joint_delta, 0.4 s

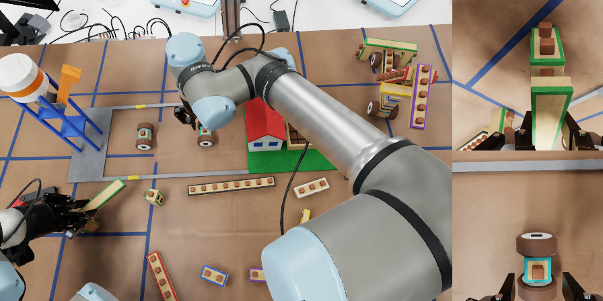R joints 117 -47 70 -114 -90 25, 612 86 75, 0 0 -100, 3 -100 0, 48. L joints -39 -69 -151 -53 56 277, 366 377 96, 39 -39 -83, 70 71 0, 31. Camera 192 -19 828, 41 5 -91, 0 -100 -5

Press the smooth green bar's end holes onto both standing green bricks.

R500500500500500500501 L500510504486500500469
